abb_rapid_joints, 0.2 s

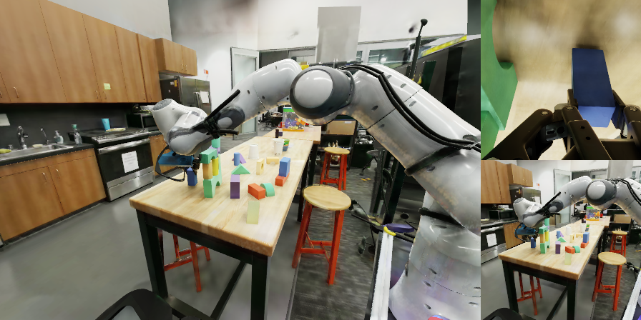R joints 1 49 15 -64 -45 115 87, 803 44 67, 22 -42 -88, 86 51 -3, 33. Camera 146 496 373, 60 -74 -31, -77 -63 0
MoveAbsJ [0.6,49.2,15.4,-64.4,-44.5,114.8,87.1], vmax, fine, tool0;
g_MoveTo 33.5;

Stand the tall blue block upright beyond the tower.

MoveAbsJ [1.6,50.4,14.3,-64.3,-46.4,117.2,89.7], vmax, fine, tool0;
g_MoveTo 7.4;
